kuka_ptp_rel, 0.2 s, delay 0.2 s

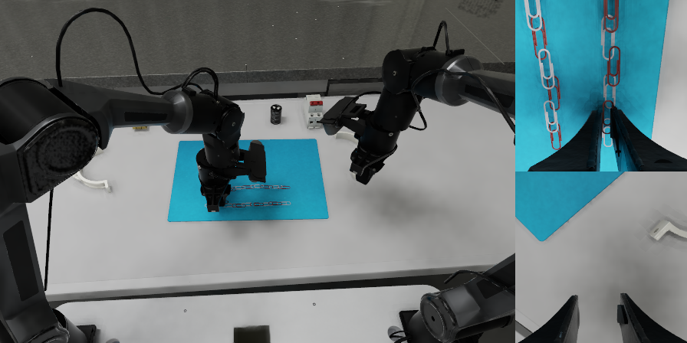R joints 11 88 -58 2 65 -37, 260 -222 99, -3 0 -100, 75 -66 -2, 26. L joints -45 110 -72 -1 54 47, 266 57 25, 1 -1 -100, -100 2 -1, 8. Camera -148 -5 596, 64 -2 -76, -4 -100 0

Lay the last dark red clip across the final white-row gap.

R: GRIP(26.7)
L: PTP_REL {A1 0.03, A2 0.01, A3 -0.05, A4 0.00, A5 0.04, A6 0.03}
L: GRIP(0.0)
